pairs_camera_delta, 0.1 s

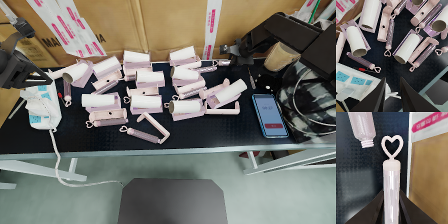R 274 -216 651, -19 15 97, -3 -99 15, 20. L -326 -88 396, 28 15 95, 76 57 -32, 22. Base. Camera 484, 0 -48 -88

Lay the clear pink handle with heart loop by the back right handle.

R: position x=+0 y=-2 z=+0 rotation rx=+0.5 ry=+0.0 rz=+0.2 grip=+15 | L: position x=+0 y=+0 z=+0 rotation rx=+0.0 ry=+0.1 rz=+0.0 grip=-1 | base forward=+0 left=+0 turn_left=+0.0
